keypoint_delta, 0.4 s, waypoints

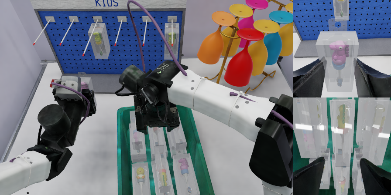R 6 597 387, -2 94 35, 99 -2 10, 58. L -221 539 491, 7 -6 100, 100 3 -7, 48. Camera 751, -3 76 65, 100 4 0

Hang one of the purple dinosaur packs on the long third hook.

R501500499494500501502500503 L501475507484477500510480497
